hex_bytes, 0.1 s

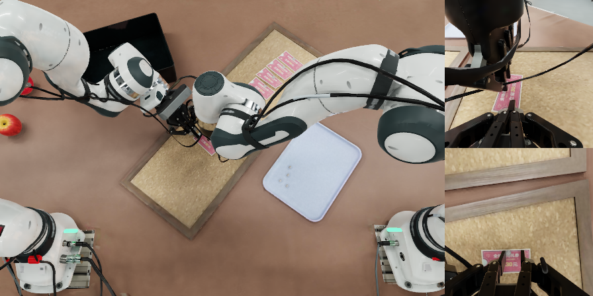R -44 1015 391, -1 100 -2, 68 -1 -73, 29. L -102 1016 411, 58 65 -48, -63 -1 -78, 0. Camera 1038, -1 94 34, 100 1 0

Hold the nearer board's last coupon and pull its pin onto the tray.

800800800800800800ADD800800800800800800FFE
